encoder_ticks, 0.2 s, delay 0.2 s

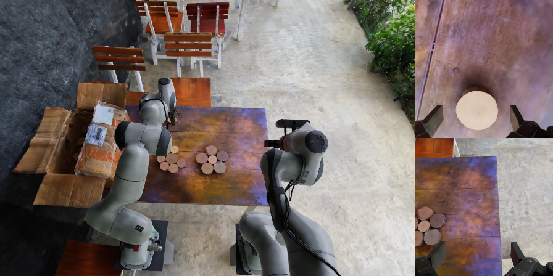R joints -6 -63 -6 -163 -1 126 -9, 350 -345 385, 46 -1 -89, 0 -100 1, 87. L joints -17 52 14 -82 -16 132 -105, 714 214 19, 0 1 -100, 95 30 0, 88. Camera -149 -35 1277, 50 1 -86, 4 -100 1
1982,1332,1981,198,2032,3482,1943,87,1852,2637,2210,1117,1870,3548,849,88

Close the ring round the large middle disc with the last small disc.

1982,1332,1981,198,2032,3482,1943,88,1853,2642,2208,1123,1866,3549,851,88
